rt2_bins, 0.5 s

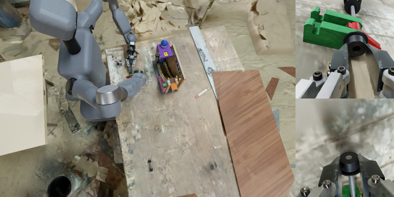R 274 -88 23, -25 26 -93, -96 2 27, 21. L 275 39 19, -7 -97 -25, -97 1 26, 21. Camera 379 -507 1088, 3 26 -96, 100 -8 1

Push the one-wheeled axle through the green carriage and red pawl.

0 128 137 128 128 128 128 255 128 128 128 128 128 128 255
